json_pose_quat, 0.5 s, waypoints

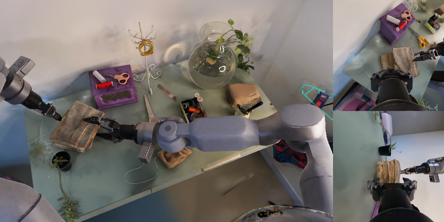R 455 340 72, 25 94 -22, 6 21 98, 97. L 483 439 84, 6 -30 -95, -52 -82 22, 0. Camera 38 94 846, 52 -2 -85, -3 -100 0
{"right": {"position": [0.455, 0.340, 0.072], "rotation": [0.081, 0.102, 0.775, 0.619], "gripper": 0.097}, "left": {"position": [0.483, 0.439, 0.084], "rotation": [0.137, 0.952, -0.264, 0.071], "gripper": 0.000}}

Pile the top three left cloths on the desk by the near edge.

{"right": {"position": [0.457, 0.350, 0.076], "rotation": [0.082, 0.100, 0.774, 0.620], "gripper": 0.086}, "left": {"position": [0.485, 0.449, 0.106], "rotation": [0.128, 0.953, -0.265, 0.070]}}
